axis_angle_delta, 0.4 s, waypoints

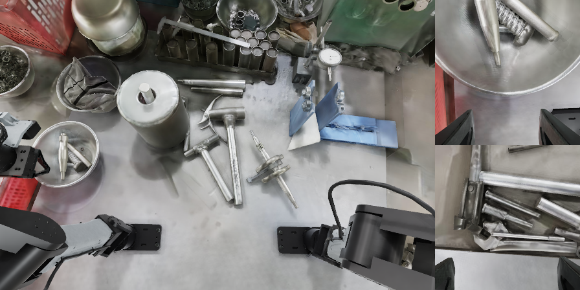R -96 -521 195, -6 -33 -94, -100 7 4, 77. L 163 456 162, -1 -1 -100, -2 -100 1, 50. Camera 53 -2 730, 30 2 -95, 2 -100 -1

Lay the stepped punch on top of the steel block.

right position: -4.3 0.2 -7.0; rotation: 0.11 -0.11 0.99 36.3; gripper: 4.7
left position: 0.0 0.0 0.0; rotation: -0.54 0.82 -0.16 0.2; gripper: 5.0
